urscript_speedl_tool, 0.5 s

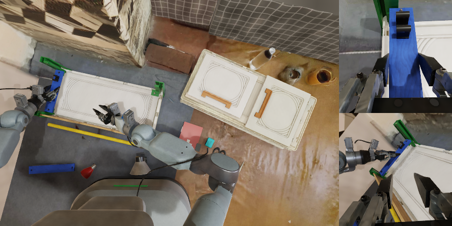R -369 915 105, -82 36 44, 56 60 57, 35. L -670 1048 242, 15 71 69, 97 1 -22, 44. Camera 1137, -2 100 9, 100 2 0

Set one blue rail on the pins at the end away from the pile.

speedl(in_tool([0.000, 0.000, 0.000, 0.00, 0.00, 0.00]), a=5) # right
rq_move(166) # right
speedl(in_tool([0.003, 0.001, 0.004, 0.00, 0.01, 0.00]), a=5) # left
rq_move(249) # left
